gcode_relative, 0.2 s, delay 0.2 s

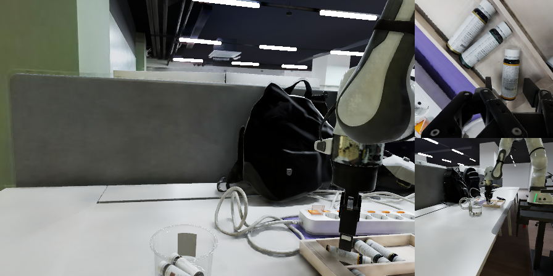R 450 -4 50, 1 -1 -100, -73 68 -1, 47. Camera 42 381 311, 97 -20 -13, -20 -98 4

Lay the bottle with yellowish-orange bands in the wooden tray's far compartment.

G91 G1 X0.4 Y0.1 Z23.8 A0.1 B0.0 C-0.2 S87.8
